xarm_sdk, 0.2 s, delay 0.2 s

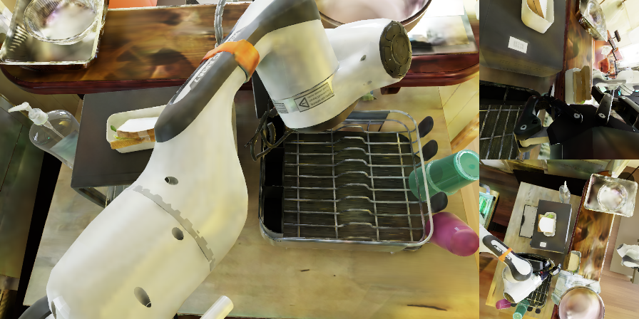R 768 -132 286, 46 56 -69, 77 13 62, 83. Camera 305 -191 871, 40 12 -91, 7 -99 -10
arm.set_servo_cartesian([768.1, -131.5, 286.0, 137.9, -22.1, 118.0])
arm.set_gripper_position(841)

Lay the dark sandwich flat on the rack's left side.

arm.set_servo_cartesian([813.8, -143.5, 295.3, 138.2, -23.2, 118.1])
arm.set_gripper_position(844)
